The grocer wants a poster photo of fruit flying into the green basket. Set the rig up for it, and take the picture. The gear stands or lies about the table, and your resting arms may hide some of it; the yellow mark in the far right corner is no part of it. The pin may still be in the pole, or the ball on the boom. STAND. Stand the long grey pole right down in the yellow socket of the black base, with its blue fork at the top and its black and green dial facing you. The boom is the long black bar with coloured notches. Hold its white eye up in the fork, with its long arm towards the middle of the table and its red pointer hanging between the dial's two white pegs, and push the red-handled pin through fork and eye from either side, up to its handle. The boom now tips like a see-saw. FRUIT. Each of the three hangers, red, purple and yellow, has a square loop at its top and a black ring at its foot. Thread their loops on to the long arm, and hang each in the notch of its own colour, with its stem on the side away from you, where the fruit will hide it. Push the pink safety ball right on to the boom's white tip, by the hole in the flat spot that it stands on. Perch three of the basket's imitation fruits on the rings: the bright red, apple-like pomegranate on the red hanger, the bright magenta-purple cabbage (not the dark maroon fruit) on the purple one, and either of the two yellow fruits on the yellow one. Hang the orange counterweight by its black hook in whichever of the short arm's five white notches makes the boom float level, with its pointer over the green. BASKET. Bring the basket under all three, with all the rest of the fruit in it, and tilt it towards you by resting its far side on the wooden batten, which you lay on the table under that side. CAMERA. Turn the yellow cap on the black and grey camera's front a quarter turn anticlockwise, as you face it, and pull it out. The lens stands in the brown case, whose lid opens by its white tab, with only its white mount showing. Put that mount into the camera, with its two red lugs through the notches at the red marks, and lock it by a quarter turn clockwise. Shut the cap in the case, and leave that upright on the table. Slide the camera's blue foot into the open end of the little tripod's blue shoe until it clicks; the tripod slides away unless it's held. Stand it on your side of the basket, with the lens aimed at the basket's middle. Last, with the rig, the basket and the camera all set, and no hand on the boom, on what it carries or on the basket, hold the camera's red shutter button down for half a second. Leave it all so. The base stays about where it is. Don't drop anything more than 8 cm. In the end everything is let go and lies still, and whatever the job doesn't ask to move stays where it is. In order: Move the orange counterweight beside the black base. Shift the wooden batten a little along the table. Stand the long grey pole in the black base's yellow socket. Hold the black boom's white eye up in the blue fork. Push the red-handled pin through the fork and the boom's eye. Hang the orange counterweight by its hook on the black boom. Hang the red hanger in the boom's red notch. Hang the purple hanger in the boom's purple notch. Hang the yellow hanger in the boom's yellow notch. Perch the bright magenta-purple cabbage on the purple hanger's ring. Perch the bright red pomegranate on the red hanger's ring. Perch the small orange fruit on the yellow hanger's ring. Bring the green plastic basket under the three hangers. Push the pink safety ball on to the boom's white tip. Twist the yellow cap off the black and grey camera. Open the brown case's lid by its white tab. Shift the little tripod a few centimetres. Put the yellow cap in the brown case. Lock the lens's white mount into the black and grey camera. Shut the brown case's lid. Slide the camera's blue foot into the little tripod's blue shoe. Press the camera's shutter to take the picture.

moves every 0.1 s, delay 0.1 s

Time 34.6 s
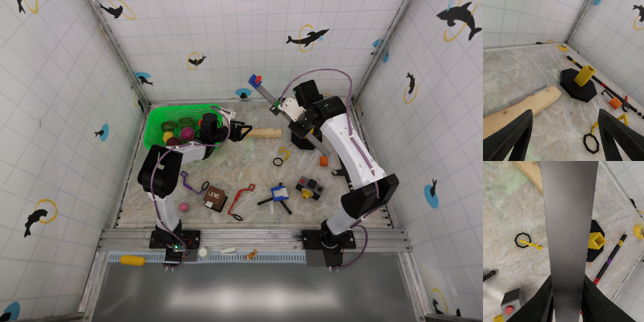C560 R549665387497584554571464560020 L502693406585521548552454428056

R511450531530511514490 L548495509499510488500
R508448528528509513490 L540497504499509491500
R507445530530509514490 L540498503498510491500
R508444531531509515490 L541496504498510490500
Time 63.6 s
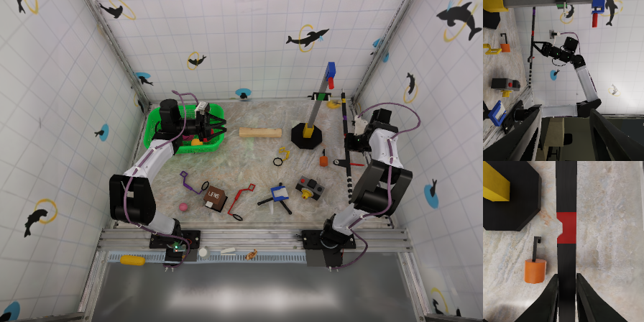C560 R608700386493589545599513489013 L481657377600504506504400497041

R484434495518506514490
R483434494518505514490
R482434493518504514490
R486444496516502511490
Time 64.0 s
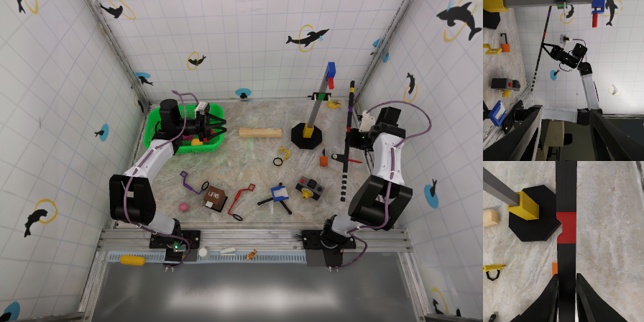C560 R604687384487582556595525484013 L481657377600504506504400497041

R484444495516501511490
R482441494516500511490
R479435491517500512490
R483440493516500510490
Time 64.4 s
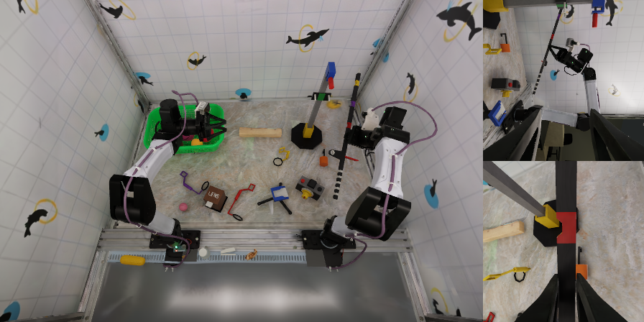C560 R599678382481575564592537484013 L481657377600504506504400497041

R480440492516499510490
R476441490516497511490
R472439488516496513490
R474442489516496510490
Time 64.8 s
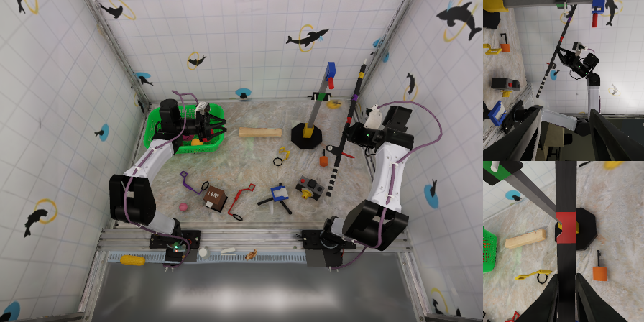C560 R593666379474565571587549487013 L481657377600504506504400497041

R472441488516495511490
R469441487515493512490
R464438486516491513490
R469444487515492510490
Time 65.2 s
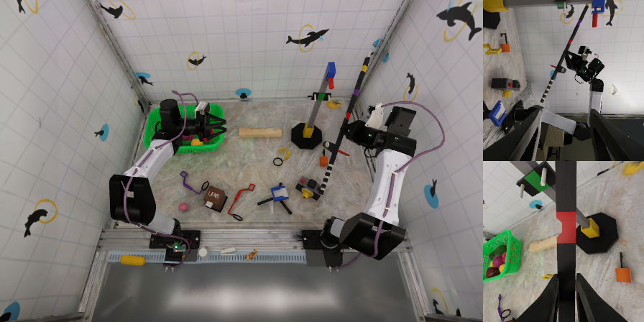C560 R587657376466556576580559493013 L481657377600504506504400497041

R466445484514491511490
R464445483514489512490
R461442482514488513490
R457442480514486514490
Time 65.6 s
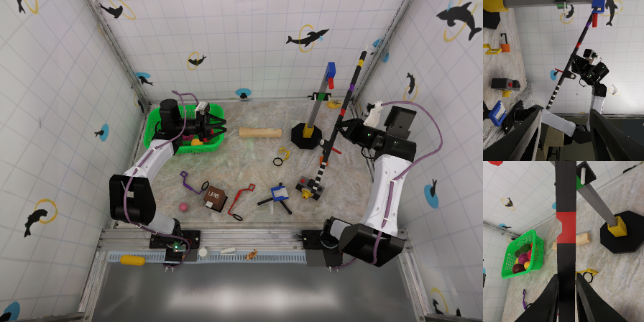C560 R580651373457549576574568499013 L481657377600504506504400497041

R455442478514484515490
R460447480514485513490
R459451480512483514490
R456454480511481516490
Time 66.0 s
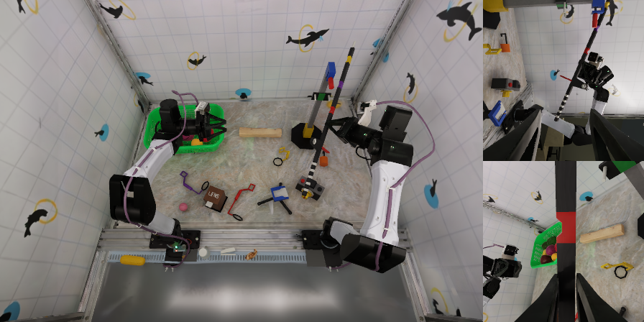C560 R568643369442539571562578508013 L481657377600504506504400497041

R465461483510484512490
R464469483508483513490
R462474482506482514490
R455483481503478516490
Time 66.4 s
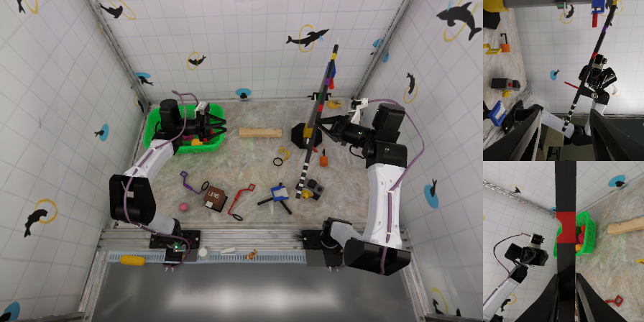C560 R558639367428530562548586515013 L481657377600504506504400497041

R454485481502477516490
R457490483501478515490
R459492485501480514490
R469489487503484511490
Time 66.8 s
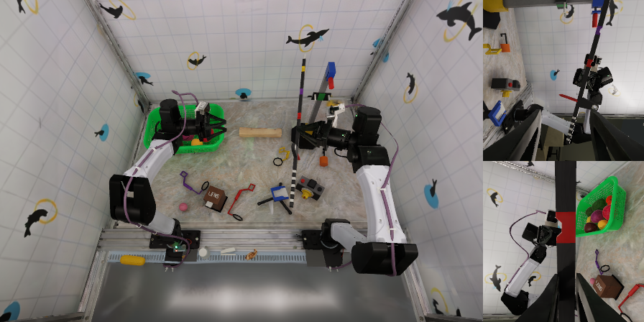C560 R543645364413523543531594513013 L481657377600504506504400497041

R471491488503485510490
R471494489503486510490
R469500489501485510490
R467502490500486510490 L501500500
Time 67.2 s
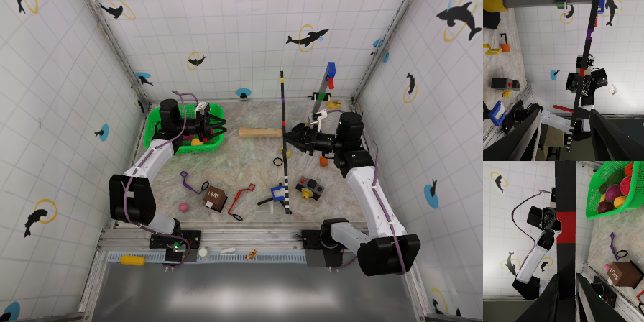C560 R533651361406517529521597509013 L481657377600504506504400497041

R466499491501487511490
R464498490502487512490 L502500500
R477489494505492510490
R479485496505494510490 L505500500
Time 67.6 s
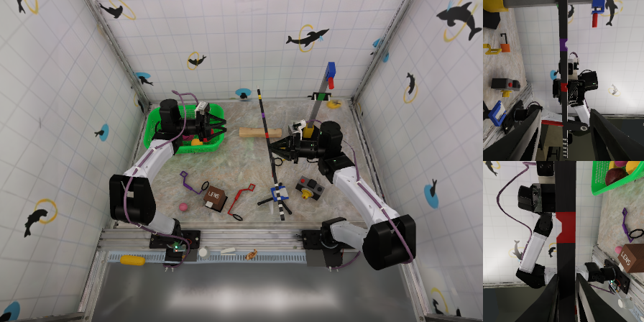C560 R519662357401512512512599497013 L481657377600504506504400497041

R479481497507496511490 L507501499
R476485496505495510490 L508501500
R483486500505497509490 L507501499
R487482502506499509490 L513502498
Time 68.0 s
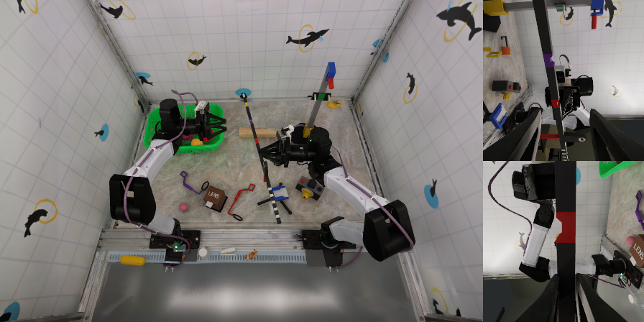C560 R513663355400507505507600494013 L481657378600504507504400496041

R489479502507500509490 L516502498
R489480501507499508490 L517502498
R494481502508500506490 L515502499
R498481504508502505490 L514501499
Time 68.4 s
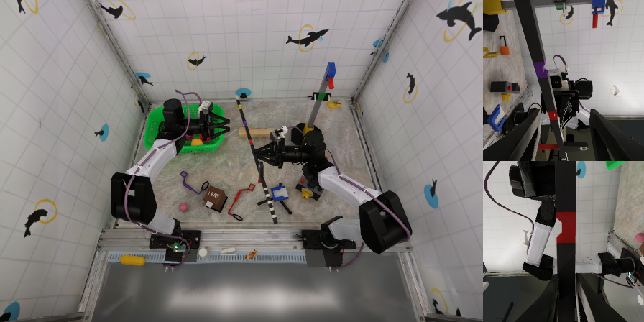C560 R509663354400502502502600492013 L484657378600504506504400495041

R500482504508502504490 L514501499
R500483503508502504490 L513500498
R500484503508502504490 L512500499
R500484503508502504490 L511500499
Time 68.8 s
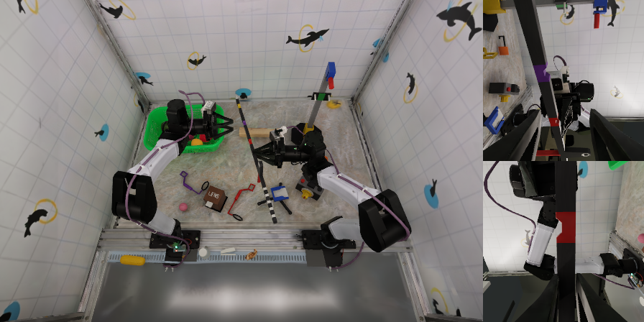C560 R508662354400501503501600493013 L487657378600504507505400496041

R501486503507502503490 L509500499
R500489502505501502490 L508499498
R500491502504501501490 L506498498
R500492501503500501490 L506498498
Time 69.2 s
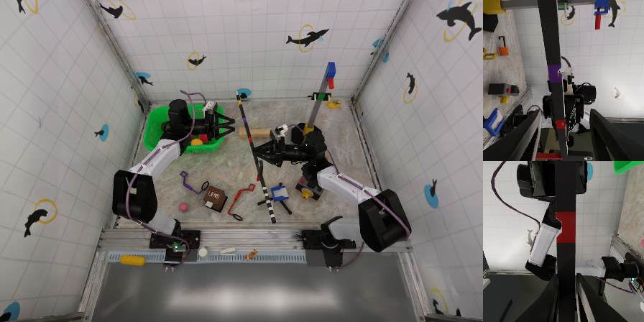C560 R508661355400499504499600496013 L488658378600504507505400496041

R500493501503500501490 L506498497
R500494501 L506498497
R501497500 L504498498
L502499499
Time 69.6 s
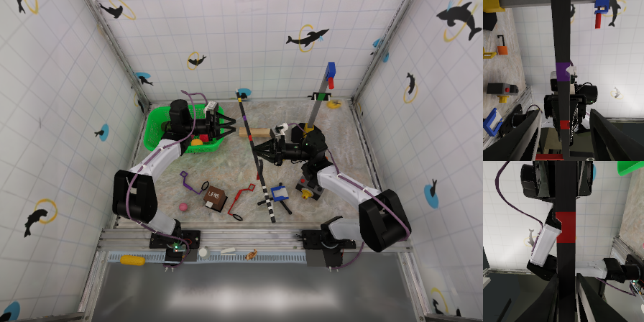C560 R508659355400498504498600498013 L489657378600504506505400497041

hold
hold
hold
hold
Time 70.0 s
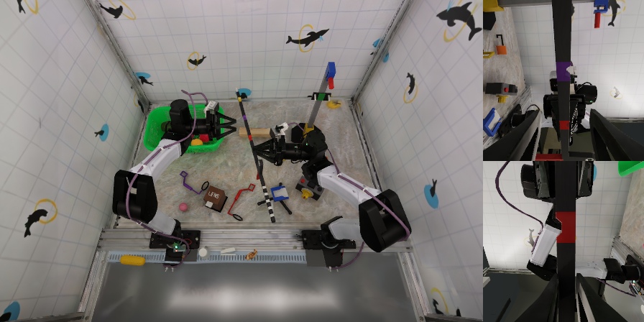C560 R508659355400498504498600499013 L489657378600504506504400497041

L510501500
L518501500
L521500500499499500500
L518499502
L513498504
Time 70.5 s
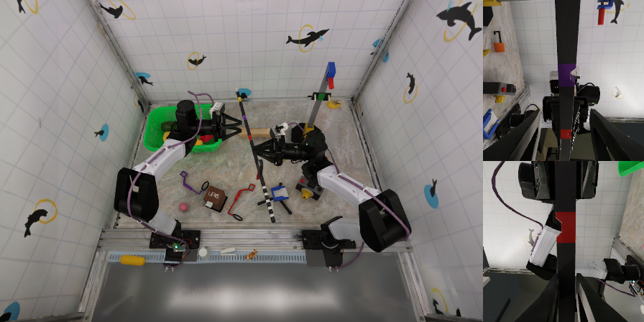C560 R508659355400498504498600499013 L495658377600505505505400498041

L511498505
L509499504
L508499504
L507499503
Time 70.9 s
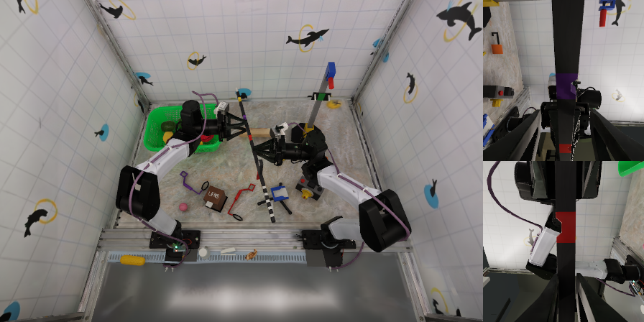C560 R508659355400498504498600499013 L499658377600505506505400499041

L508499503
L507500502
L505499502
L502499502
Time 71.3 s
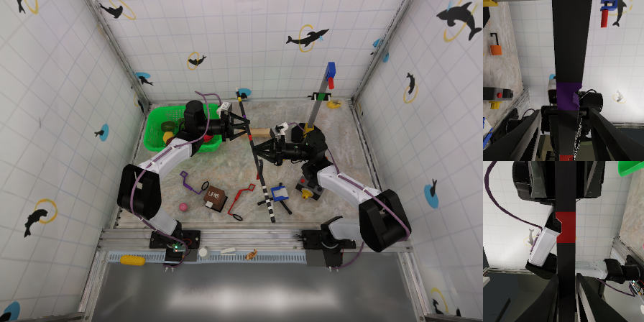C560 R508659355400498504498600499013 L501658378600505506505400499041

L501498502
L500498502
L500498501
hold
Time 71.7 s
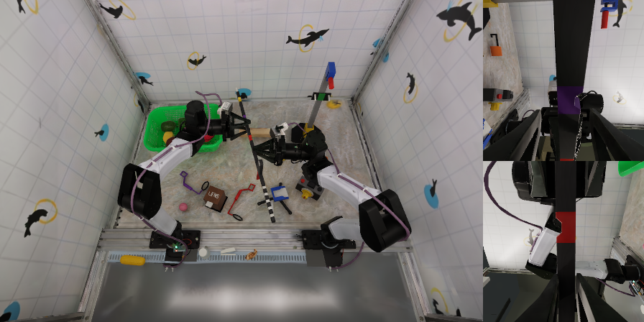C560 R508659355400498504498600499013 L502659378600505507505400499041

L500499501501500499460
L500499501501500499460
L500499500501500500483
L500500500501500500488
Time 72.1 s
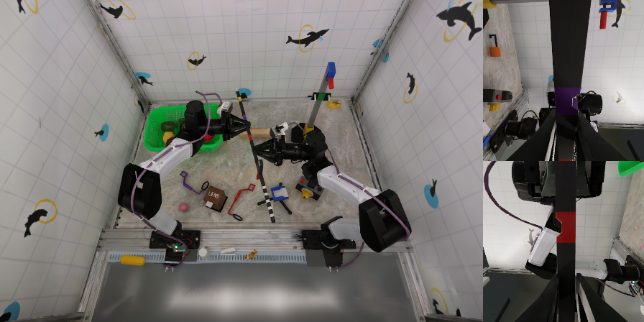C560 R508659355400498504498600499013 L502658378600504507504400498014

L500500500501500500488
L500500500501500500488
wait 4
R501500501500500500533
R502500501500500500533
R507500500500500500525
R511501501
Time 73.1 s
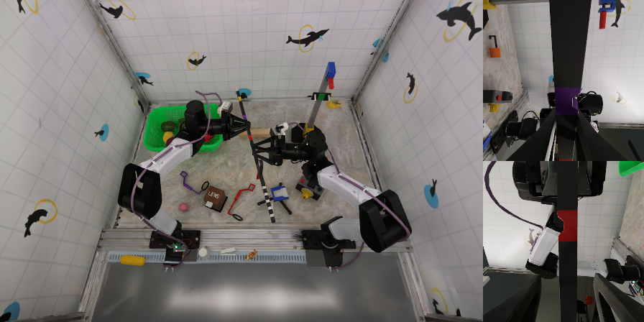C560 R509658355400498504498600500045 L502658378600504507504400497014

R521503501
R527506499
R532508498497500498500
R533507496497500497500
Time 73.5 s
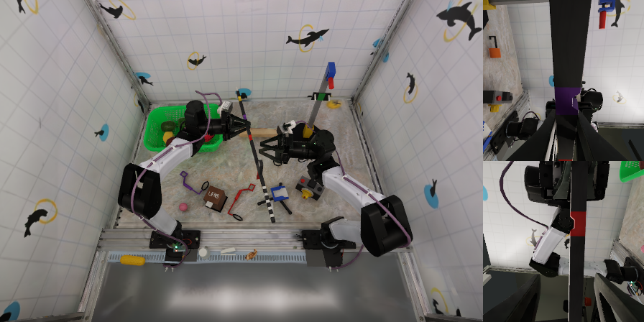C560 R517657356400497507497600502045 L502658378600504507504400497014

R532503497496502497500
R531502500495503497500
R531503508490506497500
R532503516487509497500
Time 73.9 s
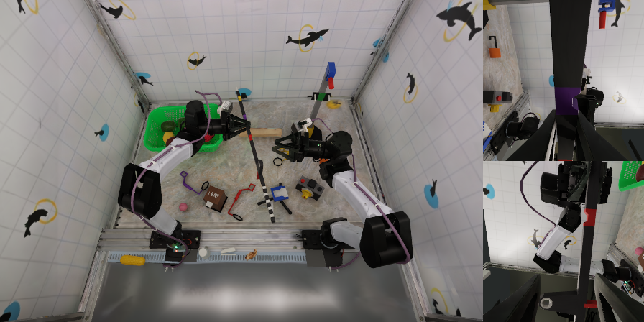C560 R527652355401497511498600509045 L502658378600504507504400497014

R533500523485512498500
R534495526486513500500
R529495524488511500500
R529496525488511501500
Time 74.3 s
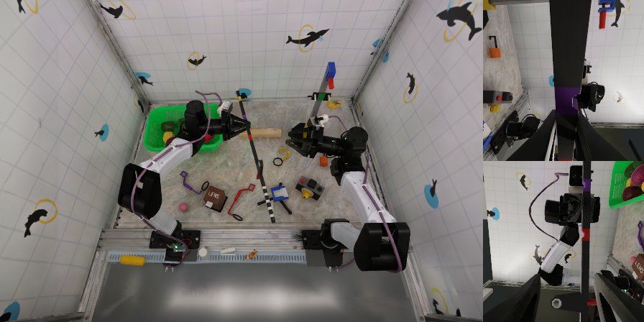C560 R538650361403499525500600503045 L502658378600504507504400497014

R530495526488512502500
R534494530488514503500
R525500524488510503500
R526500527488510503500
